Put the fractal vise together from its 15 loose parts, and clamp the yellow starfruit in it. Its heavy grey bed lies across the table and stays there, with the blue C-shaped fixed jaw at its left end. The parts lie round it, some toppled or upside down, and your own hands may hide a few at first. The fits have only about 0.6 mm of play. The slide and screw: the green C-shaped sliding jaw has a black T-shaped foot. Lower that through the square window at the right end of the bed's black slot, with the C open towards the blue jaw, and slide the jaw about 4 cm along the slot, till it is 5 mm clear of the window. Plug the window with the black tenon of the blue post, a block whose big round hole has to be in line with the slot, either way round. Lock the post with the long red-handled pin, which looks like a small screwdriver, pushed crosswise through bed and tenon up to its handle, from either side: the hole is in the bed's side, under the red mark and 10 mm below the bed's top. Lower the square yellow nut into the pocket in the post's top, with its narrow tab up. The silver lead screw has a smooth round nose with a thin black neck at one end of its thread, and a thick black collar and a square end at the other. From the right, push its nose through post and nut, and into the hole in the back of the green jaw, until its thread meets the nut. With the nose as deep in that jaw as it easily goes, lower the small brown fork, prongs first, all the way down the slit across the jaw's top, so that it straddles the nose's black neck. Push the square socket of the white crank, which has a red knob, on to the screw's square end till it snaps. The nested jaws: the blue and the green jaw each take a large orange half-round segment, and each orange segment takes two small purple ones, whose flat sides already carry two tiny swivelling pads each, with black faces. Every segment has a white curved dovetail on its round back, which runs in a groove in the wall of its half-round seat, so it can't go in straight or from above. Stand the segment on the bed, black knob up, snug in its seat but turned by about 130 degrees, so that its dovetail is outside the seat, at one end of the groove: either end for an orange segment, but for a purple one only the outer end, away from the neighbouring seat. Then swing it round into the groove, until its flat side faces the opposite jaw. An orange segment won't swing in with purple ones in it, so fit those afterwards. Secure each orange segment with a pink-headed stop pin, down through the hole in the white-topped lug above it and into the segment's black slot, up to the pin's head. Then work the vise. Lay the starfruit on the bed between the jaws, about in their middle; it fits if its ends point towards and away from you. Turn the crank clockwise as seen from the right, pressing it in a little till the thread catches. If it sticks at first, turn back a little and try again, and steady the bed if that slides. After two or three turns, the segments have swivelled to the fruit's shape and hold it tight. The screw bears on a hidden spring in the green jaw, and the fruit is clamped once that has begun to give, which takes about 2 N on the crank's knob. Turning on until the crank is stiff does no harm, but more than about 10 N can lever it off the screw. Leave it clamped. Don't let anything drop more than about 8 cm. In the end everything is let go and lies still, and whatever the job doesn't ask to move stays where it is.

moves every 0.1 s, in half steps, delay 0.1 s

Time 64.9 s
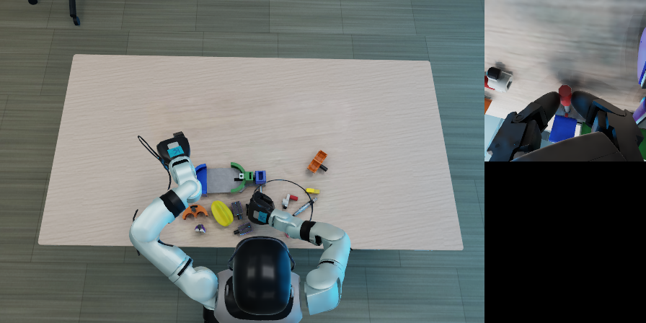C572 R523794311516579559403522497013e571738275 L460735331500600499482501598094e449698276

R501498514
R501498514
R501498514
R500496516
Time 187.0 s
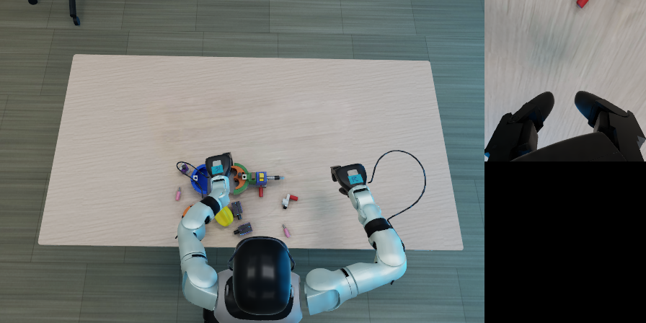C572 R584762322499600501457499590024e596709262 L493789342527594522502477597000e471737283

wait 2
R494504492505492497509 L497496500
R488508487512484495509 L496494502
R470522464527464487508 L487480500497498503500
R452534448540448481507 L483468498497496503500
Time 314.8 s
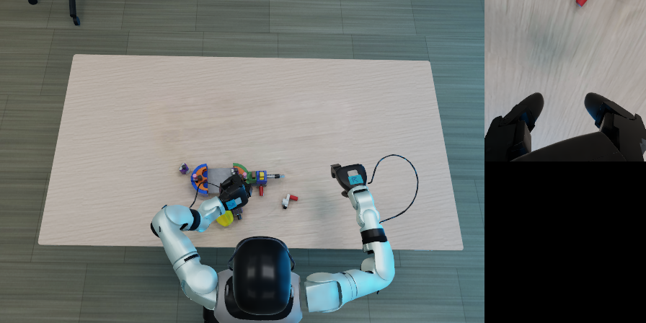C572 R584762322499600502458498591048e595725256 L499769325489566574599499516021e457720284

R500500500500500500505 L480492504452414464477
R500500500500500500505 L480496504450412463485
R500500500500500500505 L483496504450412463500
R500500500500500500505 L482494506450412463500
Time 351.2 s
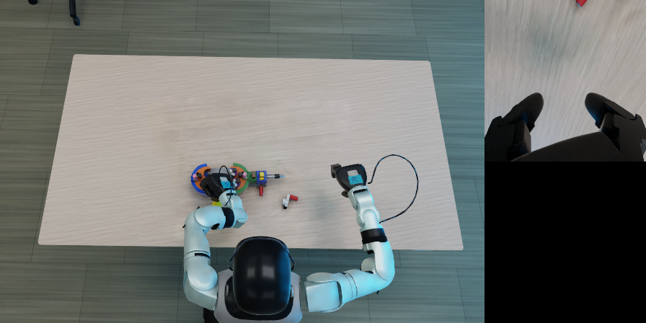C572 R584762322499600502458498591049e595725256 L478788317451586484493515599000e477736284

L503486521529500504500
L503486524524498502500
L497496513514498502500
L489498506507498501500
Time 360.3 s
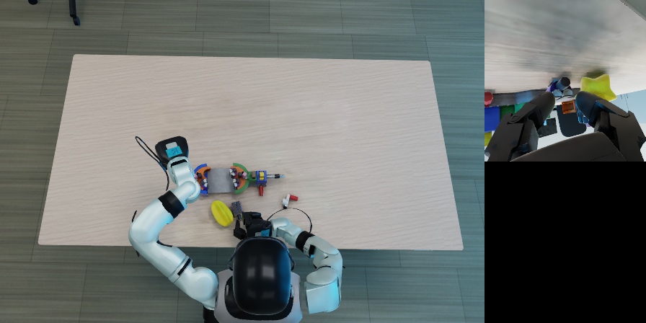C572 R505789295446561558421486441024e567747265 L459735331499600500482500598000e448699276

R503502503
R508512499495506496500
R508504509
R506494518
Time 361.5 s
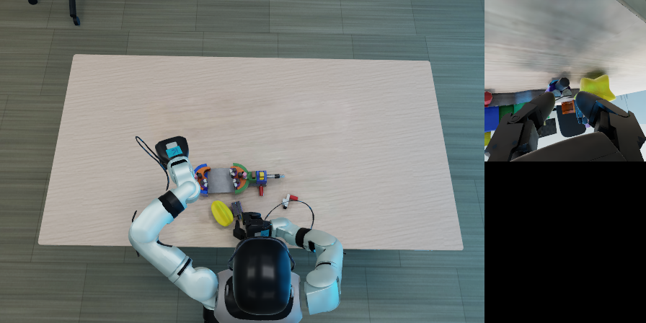C572 R506789295447562559419486443024e566744270 L459734331499600500482500598000e448699276

R498508506
R498510506502498501500
R496512507
R498514509
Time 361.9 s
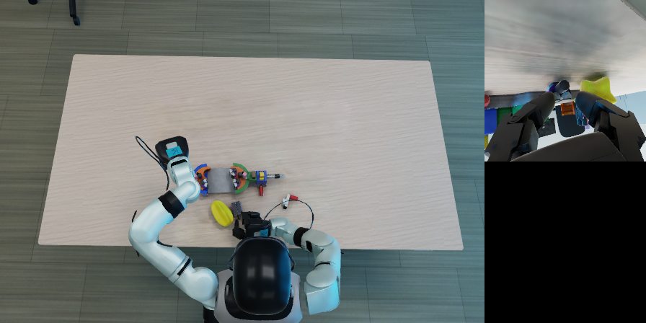C572 R505791296447561558420486442024e564745270 L459734331499600500482500598000e448699276

R498516506
R497516503
R500514503
R503512503
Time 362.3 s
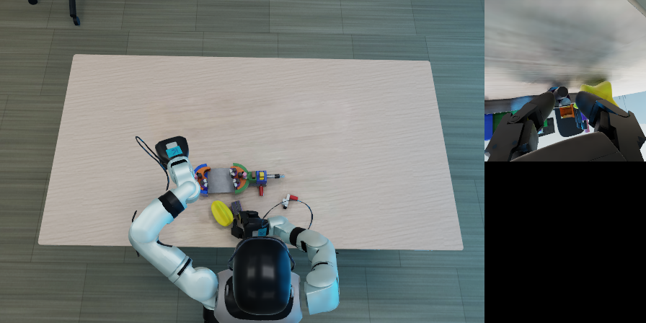C572 R504793297446561559420486442024e561746270 L459734331499600500482500598000e448699276

R502510501
R500506500
hold
R500502497497500500477
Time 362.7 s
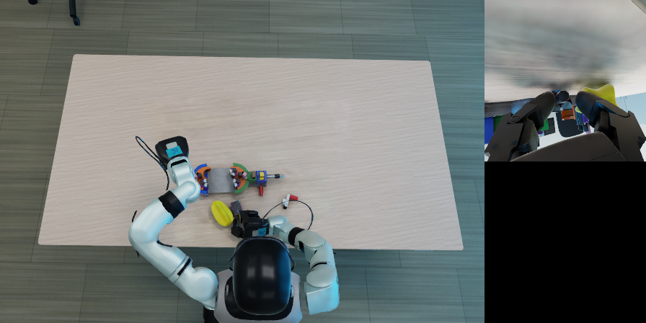C572 R504794297447561559420486442024e559747269 L459734331499600500482500598000e448699276

R501502498497500500477
R500502497497500500486
R500502497500500500489
R501502498500500500489
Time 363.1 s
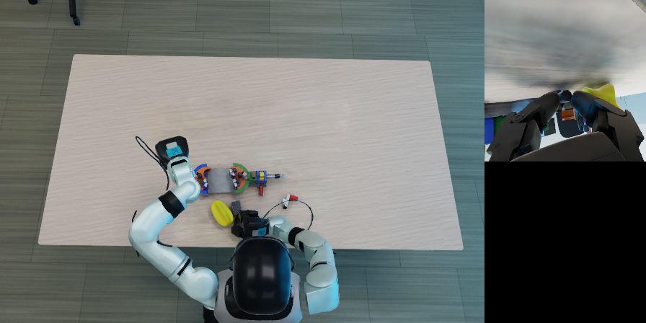C572 R504794297447561559420485442014e559747269 L459734331499600500482500598000e448699276

R501502498500500500489
hold
hold
hold
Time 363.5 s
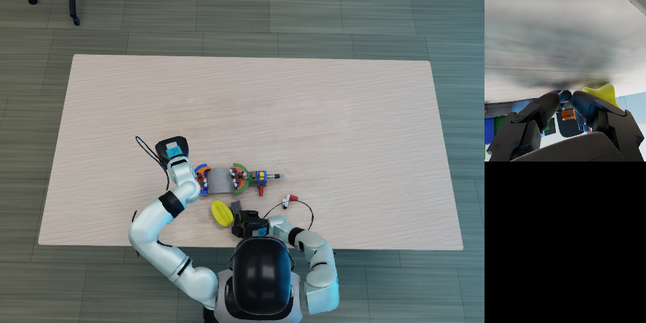C572 R504794297446561559420485442014e559747269 L459734331499600500482500598000e448699276

hold
R500498500500500500523
R499496502500500500523
R499494502502500501517
R499496502502500501512
R500492503502500501509
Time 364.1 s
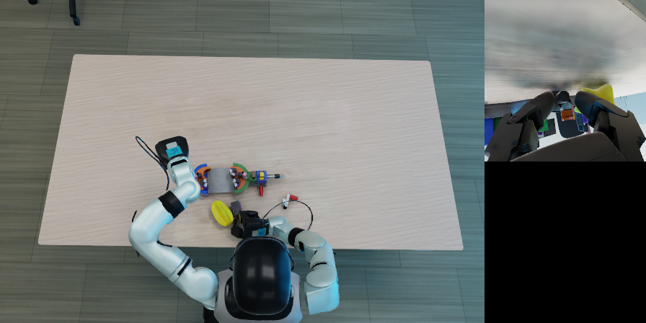C572 R504794297446561558420485442025e560747269 L459734331499600500482500598000e448699276

R500486503502500501507
R497474500502498501506
R496466502502498501506
R494460500502498501506
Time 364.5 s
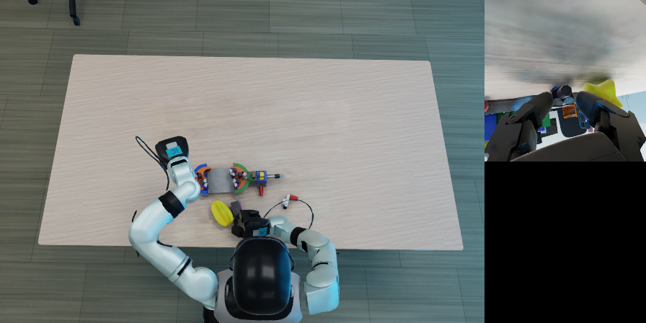C572 R505791298447561559419485443027e563745270 L459734331499600500482500598000e448699276

R493458496502496501505
R491466495502496501505
R493474496502496501505
R494484500502498501505
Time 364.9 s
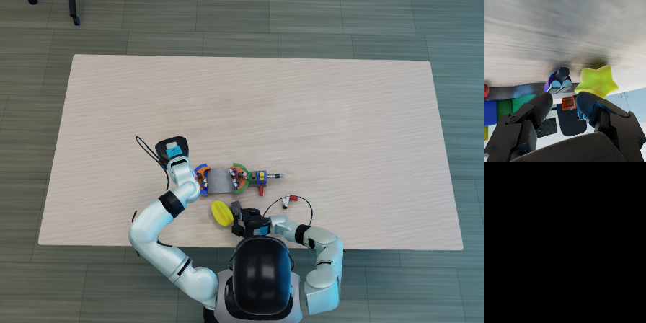C572 R504786297447562558419484443028e567743272 L459734331499600500482500598000e448699276

R497490503502500501505
R497492503502500501505
R497492503503500503505
R497492503503500503505
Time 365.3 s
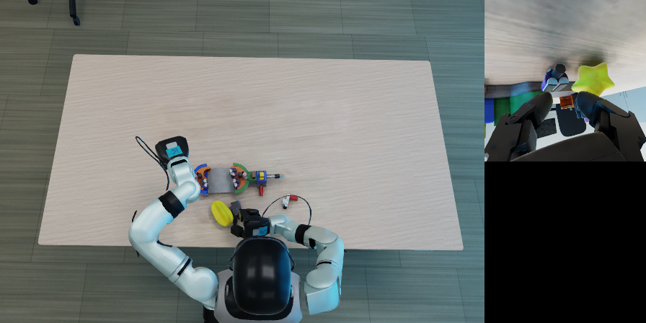C572 R504786297447562558420484443028e567742272 L459734331499600500482500598000e448699276

R497494503504500501505
R499496502503498500505
R499496502502500501505
R500496503500500500505
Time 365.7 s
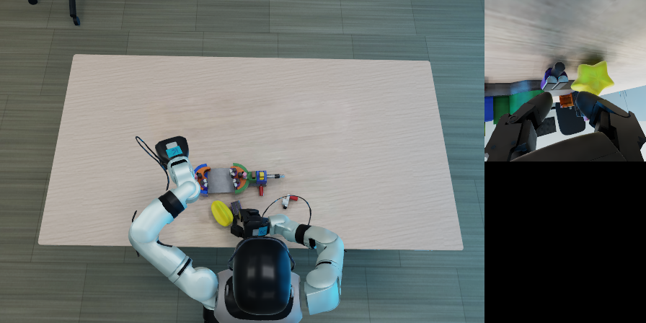C572 R504785297446561558420484442028e567742272 L459734331499600500482500598000e448699276

R500498503500500500505
R500500500500500500505
R500500500500500500505
R500500500500500500505
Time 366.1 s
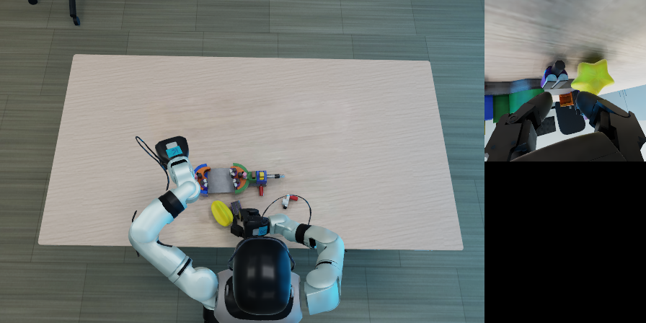C572 R504785297446561558420484442028e567742273 L459734331499600500482500598000e448699276

R501506498500500500491
R503510497500500500491
R505522494500500500494
R506530490498498499500
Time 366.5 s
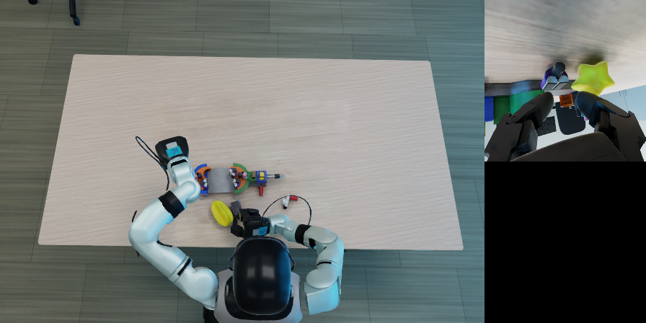C572 R504786297446561558420484443025e566743272 L459734331499600500482500598000e448699276

R508536494
R505534494
R502532501
R499528507
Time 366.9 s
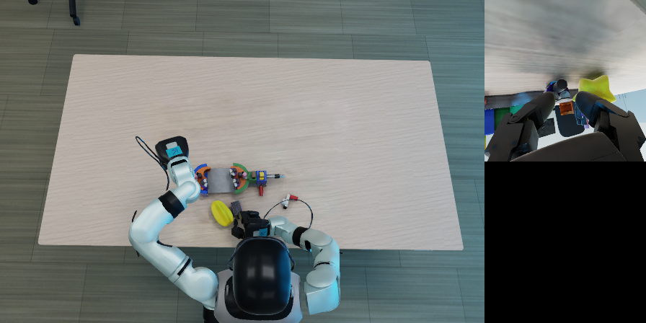C572 R504791296446561558420484442024e563745270 L459734331499600500482500598000e448699276

R499522507
R502518507
R505510504
R504506501
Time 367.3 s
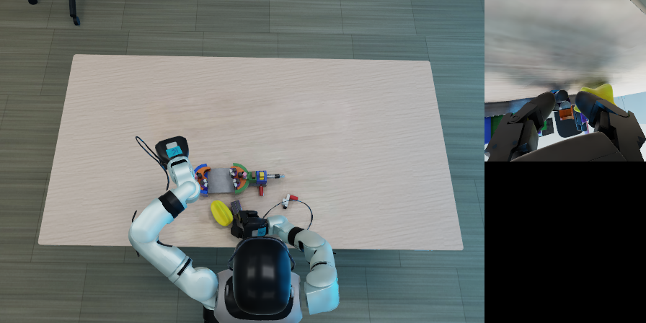C572 R503794297446561558421485441024e559747269 L459734331499600500482500598000e448699276

R503504497498500499477
R501504498498500499477
R501504498498500499486
R504504498498500499489
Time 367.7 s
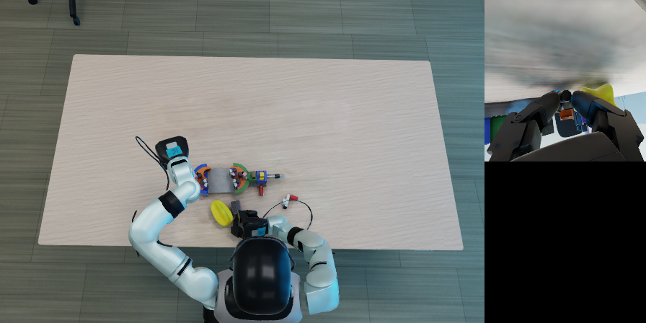C572 R503794297445561558421485441013e558747269 L459734331499600500482500598000e448699276

R504504498498500499489
R501504498498500499489
hold
hold
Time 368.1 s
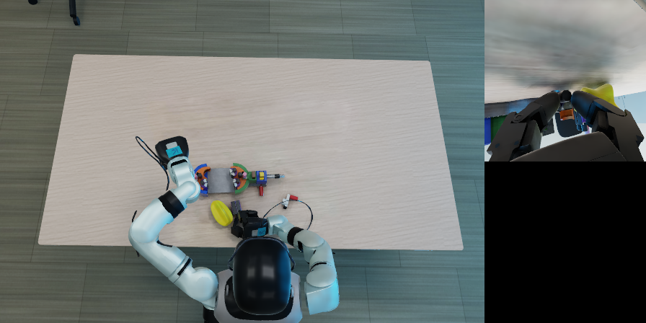C572 R503794297445560558421485441013e558747269 L459734331499600500482500598000e448699276

hold
hold
hold
hold
hold
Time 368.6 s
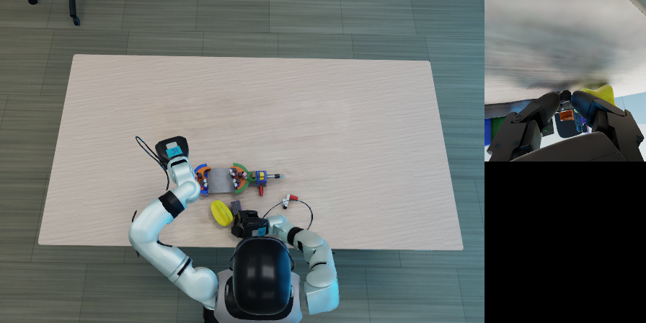C572 R503794297446561557421485441013e558747269 L459734331499600500482500598000e448699276

hold
hold
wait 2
R500492503
R502488504503500503490
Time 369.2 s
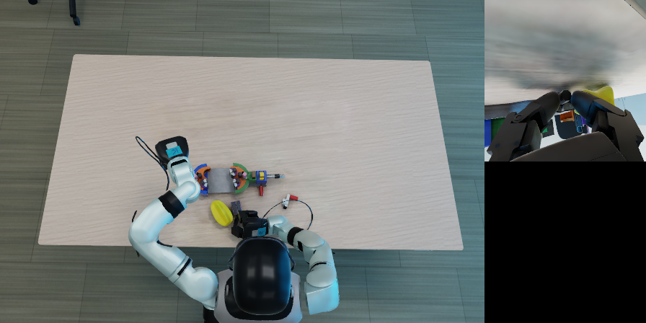C572 R503794297446562557420485441013e559747269 L459734331499600500482500598000e448699276

R505478504
R505468504
R500458500496498505490
R498452496488498505490
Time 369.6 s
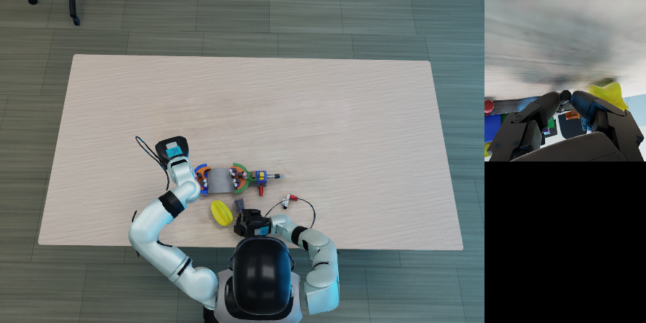C572 R506792298448562558419486443013e563745270 L459734331499600500482500598000e448699276

R500448494469504505490
R500446494454508505490
R502448494436514503490
R504452493429516502490
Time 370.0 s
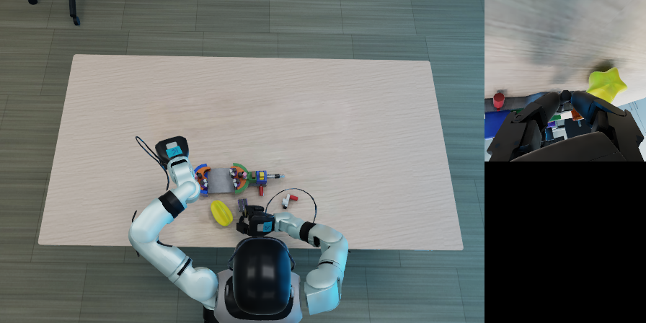C572 R509786298452574547416477451013e570740273 L459734331499600500482500598000e448699276

R508456491422518501490
R508458491421518503490
R508458494420520504490
R511458496421522503490
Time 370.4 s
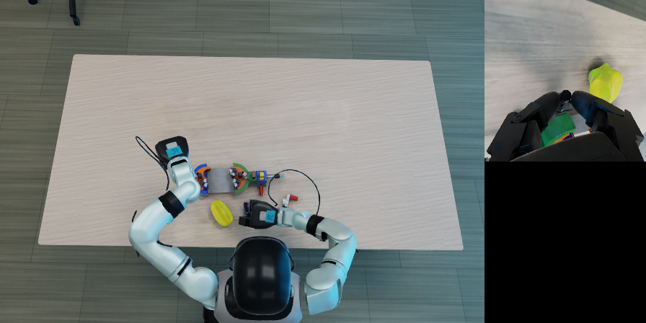C572 R512782296459590513410463477013e575735276 L459734331499600500482500598000e448699276

R514460499421522503490
R517462502421522503490
R516468503421522503490
R517472504422524501490
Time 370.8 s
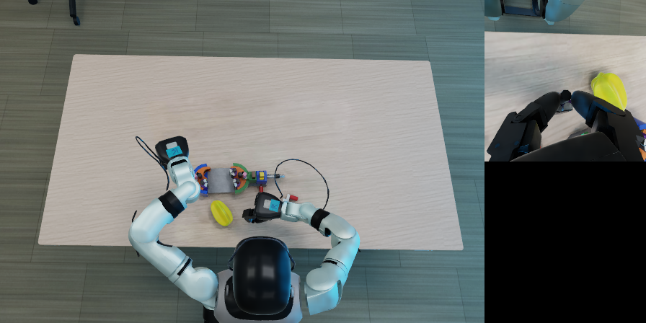C572 R517778294461586468408463512013e575732277 L459734331499600500482500598000e448699276

R516486506432522502490
R512498505442518503490
R506506508465512504490
R502508510483508504490
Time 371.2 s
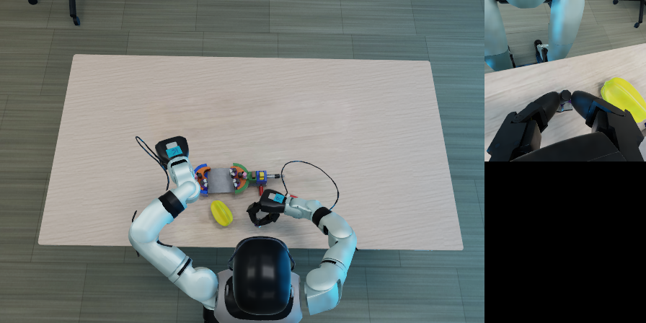C572 R519779293458570442410474534013e573734277 L459734331499600500482500598000e448699276

R501502511496506505490
R500496513
R498492511
R496492510
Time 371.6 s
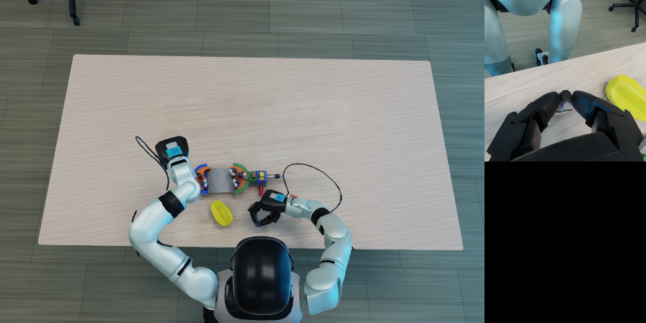C572 R520781293457568441410475536013e572735277 L459734331499600500482500598000e448699276

R495490509
R496490510
R496490510
R498492509
R498496506
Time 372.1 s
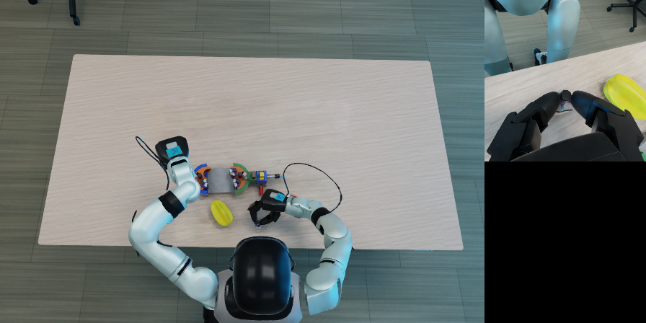C572 R520780294456568442411473536013e571735277 L459734331499600500482500598000e448699276

hold
hold
hold
hold
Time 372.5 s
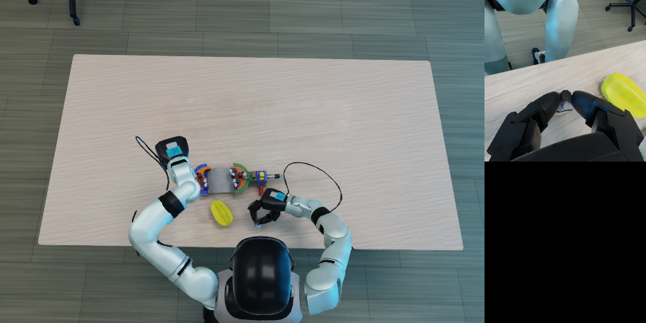C572 R519780294455568442411473537013e571736277 L459734331499600500482500598000e448699276

R500506500
R500512500
R501516498
R504520495
R505518494
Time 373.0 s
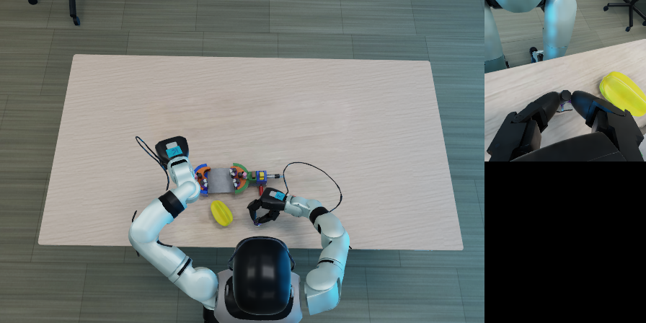C572 R519781295454568443412472537013e569736277 L459734331499600500482500598000e448699276

R504516495
R504512495
R505508494
R505506494
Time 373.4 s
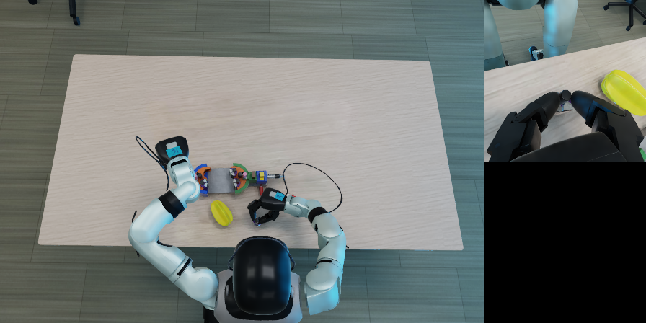C572 R519782295454568443412472537013e568737277 L459734331499600500482500598000e448699276

R504506493
R502508494
R502506494
R503504497
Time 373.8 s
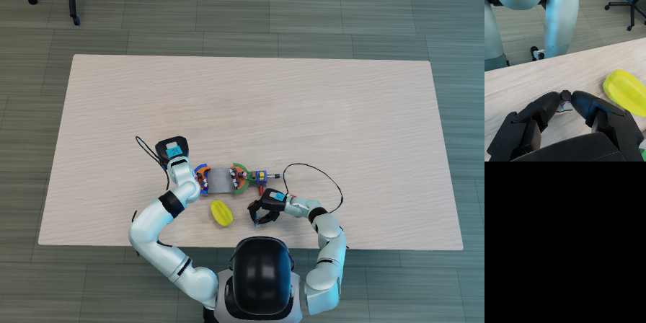C572 R519782295455568442411472537013e568737277 L459734331499600500482500598000e448699276

hold
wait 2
R500500500500500500525
R500500500501500498525
R500500500501500498519 L514508493500512500533
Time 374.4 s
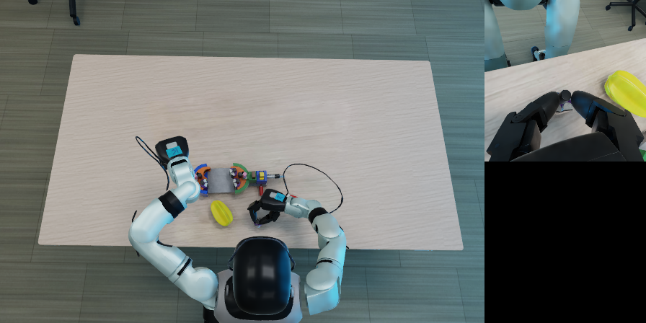C572 R519783294455568442411473537017e568738277 L459734331499600500482500598000e448699276

R498500499500500500513 L527514487501524498533
R500494503500500500510 L560536467501552498529
R503488505502502501508 L587554451501574498519
R508474509502502501506 L613568436498594499513
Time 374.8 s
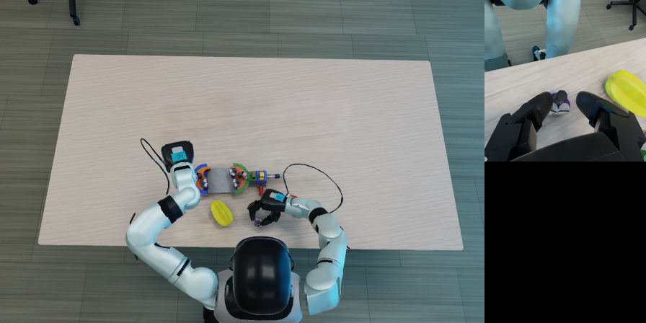C572 R520783294456569442411473536028e569736277 L466740327499600501507500600022e446701274

R508460512500502503506 L624570433500602497510
R521450521501506498505 L623570431501604498508
R530448523504510495505 L621578427501604498506
R558452531510522485505 L619578426500604500506
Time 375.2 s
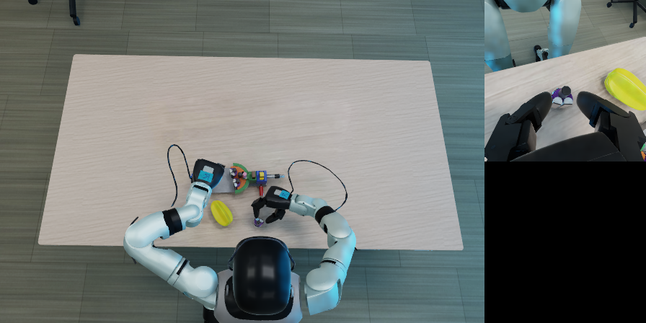C572 R524777296456570444411475538029e575732277 L485751317500600501556499583026e444705273

R577458540515532476505 L617580426500602500505
R603462552522544466505 L612580425500600500505
R606462555524546463505 L605580427499596502505
R613462556526548461505 L592580434499586502505
